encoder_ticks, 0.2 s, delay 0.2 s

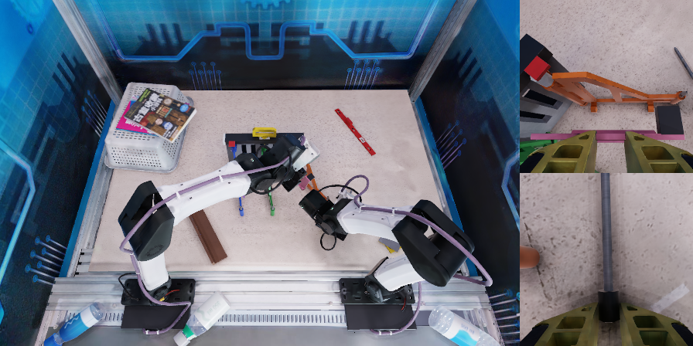R joints 42 85 31 -30 27 74, 209 -214 14, 37 -26 -89, -56 -83 1, 12. L joints -54 103 83 -26 -7 5, 307 -87 185, 50 -48 -73, -79 -60 -14, 17. Camera -151 12 970, 49 1 -87, 0 -100 -1
2525,3011,2402,1712,2353,2891,12,1437,3224,2988,1756,1964,2101,17

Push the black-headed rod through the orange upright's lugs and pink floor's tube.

2539,2911,2468,1544,2378,2850,0,1437,3224,2988,1756,1964,2101,2
